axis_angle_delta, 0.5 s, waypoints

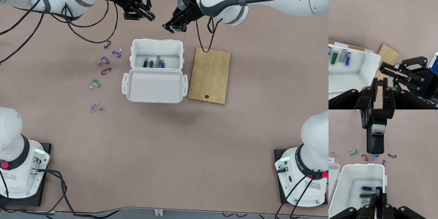R 504 -12 207, 0 69 -73, 100 1 0, 13. L 498 59 266, -1 -68 -73, 35 -69 64, 13. Camera -271 -11 1123, 41 1 -91, 3 -100 1

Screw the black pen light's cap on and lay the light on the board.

right position: 0.0 0.5 0.9; rotation: 0.96 0.28 -0.01 1.8; gripper: 0.0
left position: 0.6 -0.3 -0.2; rotation: -0.89 -0.29 0.34 1.9; gripper: 0.0
